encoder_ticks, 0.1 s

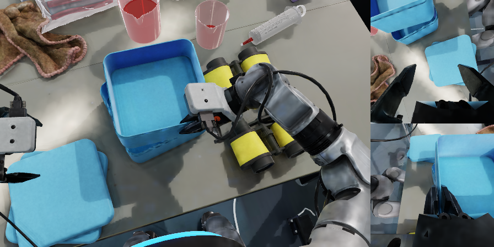R joints -52 -53 33 0 31 29 70, 291 -53 116, -2 79 -61, 100 2 -1, 5. L joints -105 83 -106 16 -44 -11 -75, 297 205 154, 5 -43 -90, -98 16 -13, 81. Camera 87 -9 667, 36 -8 -93, -23 -97 0
1461,1441,2425,2052,2397,2377,2842,5,848,2988,843,2230,1552,1924,1198,81

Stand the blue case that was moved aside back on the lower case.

1446,1465,2442,2061,2384,2367,2844,0,848,2988,843,2230,1552,1924,1198,82
